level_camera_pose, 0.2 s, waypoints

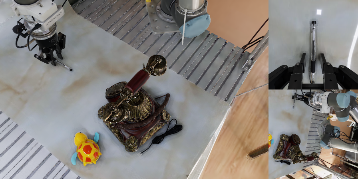R -277 736 536, 1 100 0, -55 1 -84, 32. Camera 750, 3 87 49, 100 -3 0
R431684384501600500445501416032

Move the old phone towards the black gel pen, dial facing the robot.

R431681384501600500445500416032
